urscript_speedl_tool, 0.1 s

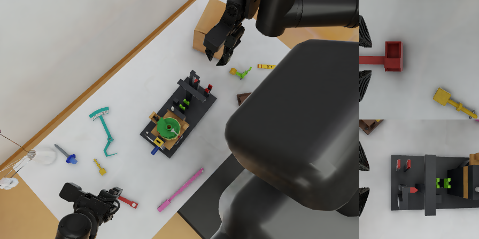R 123 819 376, -15 97 -21, -79 1 61, 24. L -241 987 -106, 0 100 1, 42 0 91, 33. Camera 1049, 0 98 20, 100 0 0

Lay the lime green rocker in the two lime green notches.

speedl(in_tool([0.000, 0.000, 0.000, 0.00, 0.00, 0.00]), a=5) # right
rq_move(188) # right
speedl(in_tool([-0.005, 0.001, 0.023, 0.00, 0.00, 0.00]), a=5) # left
rq_move(188) # left
